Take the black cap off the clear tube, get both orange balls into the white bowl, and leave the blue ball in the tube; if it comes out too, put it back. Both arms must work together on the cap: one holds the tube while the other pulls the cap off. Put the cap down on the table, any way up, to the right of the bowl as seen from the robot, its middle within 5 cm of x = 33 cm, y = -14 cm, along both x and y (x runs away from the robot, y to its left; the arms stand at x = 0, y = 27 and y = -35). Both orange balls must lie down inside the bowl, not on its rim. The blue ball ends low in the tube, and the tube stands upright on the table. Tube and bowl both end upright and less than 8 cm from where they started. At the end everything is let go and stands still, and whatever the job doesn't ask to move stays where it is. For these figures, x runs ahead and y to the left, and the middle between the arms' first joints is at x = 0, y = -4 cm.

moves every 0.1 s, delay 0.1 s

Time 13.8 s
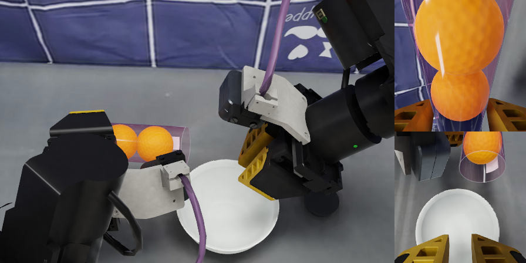C554 R513618324431572501508506599015 L477619333500539592507592461041

R500497501
R500497500
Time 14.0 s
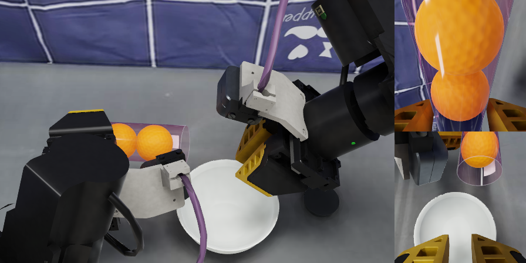C554 R513618325430572501508506599015 L476619333500539592507592461041

R500498499
R500498500
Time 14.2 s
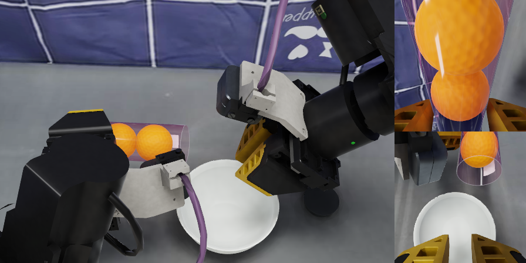C554 R513618325430572501509506599015 L476619333500539592507592461041

R500498499
R500498499
